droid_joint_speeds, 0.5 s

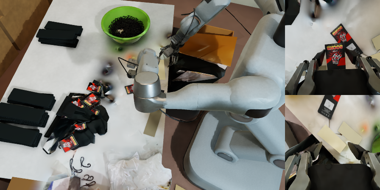R joints 22 38 -89 105 52 -38 -6, 461 -155 96, 31 19 -93, 93 -28 25, 83. L joints -22 -66 87 -84 -160 8 -57, 507 91 76, 13 4 -99, 21 -98 -1, 65. Camera 151 695 1192, 24 -45 -86, -87 -49 1

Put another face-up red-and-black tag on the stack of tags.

[0.23, 0.40, -0.37, -0.43, -0.32, 0.44, -0.67, 0.18, 0.29, -0.13, -0.40, 0.17, -0.01, -0.61, -0.39, 0.41]
